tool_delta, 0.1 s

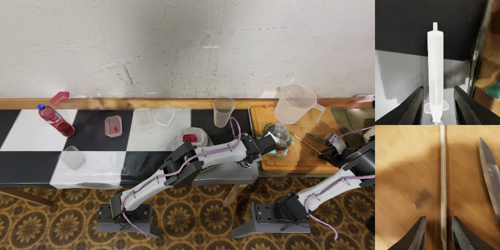R 587 830 357, -39 82 41, 74 1 67, 26. L 254 855 358, 21 93 31, 95 -27 16, 32. Camera 883, -1 85 53, 100 2 0

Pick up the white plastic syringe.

R500500500500500500501 L494495508501499501490
